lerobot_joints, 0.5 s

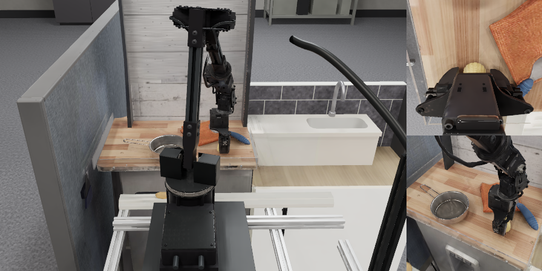R joints -17 13 36 3 41 -111, 255 -79 18, 1 0 -100, 100 1 1, 45. Camera -604 -19 519, 88 -1 -48, -1 -100 0
{"j1.pos": -17.3, "j2.pos": 13.3, "j3.pos": 35.9, "j4.pos": 3.5, "j5.pos": 40.8, "j6.pos": -110.7, "grip.pos": 80}

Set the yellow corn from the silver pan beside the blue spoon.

{"j1.pos": -17.3, "j2.pos": 7.2, "j3.pos": 33.7, "j4.pos": 2.9, "j5.pos": 49.8, "j6.pos": -110.1, "grip.pos": 91}
